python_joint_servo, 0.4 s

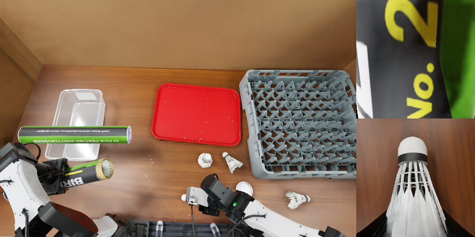R joints 52 72 22 -18 -12 -28, 114 -43 25, 6 42 -91, 99 -14 0, 41. L joints 54 90 69 -72 2 -48, 162 449 135, 0 -7 -100, 98 19 -1, 68. Camera 75 54 891, 41 0 -91, 3 -100 1
right.servo_j([0.903, 1.254, 0.391, -0.312, -0.206, -0.483])
right.gripper.move(0.041)
left.servo_j([0.939, 1.569, 1.204, -1.265, 0.037, -0.833])
left.gripper.move(0.068)

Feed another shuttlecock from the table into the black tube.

right.servo_j([0.900, 1.199, 0.451, -0.412, -0.211, -0.487])
right.gripper.move(0.036)
left.gripper.move(0.027)
